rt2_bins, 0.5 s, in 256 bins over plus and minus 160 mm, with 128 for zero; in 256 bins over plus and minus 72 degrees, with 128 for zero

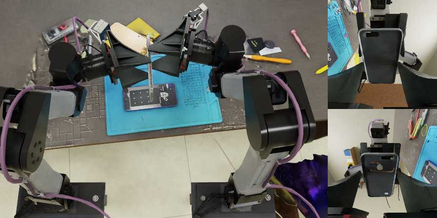R 339 -6 177, 20 98 0, -2 0 -100, 87. L 310 15 175, 32 -95 -1, 3 0 100, 81. Camera -1 0 852, 29 -4 -96, 0 -100 5

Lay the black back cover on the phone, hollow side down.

0 127 113 129 128 127 129 0 128 127 129 128 127 128 55
